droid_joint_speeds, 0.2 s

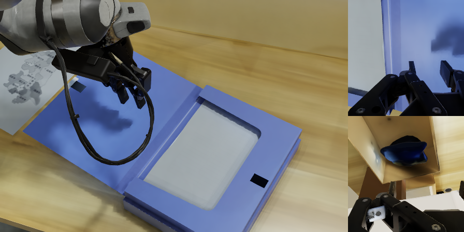R joints -4 -62 -8 -162 -3 126 -7, 347 -361 376, 45 2 -89, -1 100 1, 87. L joints -49 -2 59 -147 -23 141 28, 433 332 117, 0 -28 -96, -2 96 -28, 40. Camera -78 -110 954, 50 33 -80, 55 -83 0

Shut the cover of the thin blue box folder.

[0.00, 0.00, 0.00, 0.00, 0.00, 0.00, 0.00, 0.00, 0.27, 0.30, 0.25, 0.26, -0.60, -0.52, 0.92, 0.49]
